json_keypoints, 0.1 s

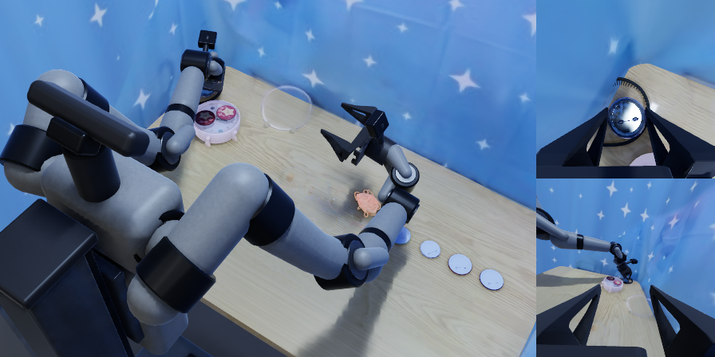R 524 -93 205, 3 99 16, 97 -7 24, 75. L 601 331 46, 52 37 -77, 47 -88 -10, 57. Camera -330 -496 1177, 52 35 -78, 56 -83 0
{"right": {"points": [521.0, -211.5, 185.5, 478.7, -89.9, 193.5, 570.2, -96.3, 216.3]}, "left": {"points": [538.8, 286.3, 138.0, 619.1, 297.1, 41.6, 583.0, 364.4, 49.6]}}

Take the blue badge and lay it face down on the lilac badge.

{"right": {"points": [521.1, -211.5, 185.6, 478.7, -90.0, 193.5, 570.2, -96.3, 216.3]}, "left": {"points": [538.8, 293.1, 124.4, 609.5, 321.9, 30.1, 592.8, 353.2, 33.8]}}
